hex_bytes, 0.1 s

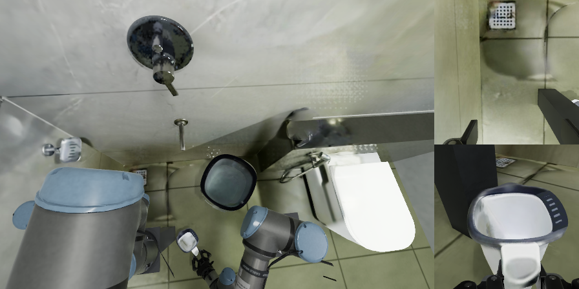R -59 1342 -239, -55 53 65, 77 1 64, 33. L -470 858 -7, 0 100 0, 99 0 10, 87. Camera 1457, 6 94 35, 100 -6 0

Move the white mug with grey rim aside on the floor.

7EF803803800800800FFF800800800800800800005
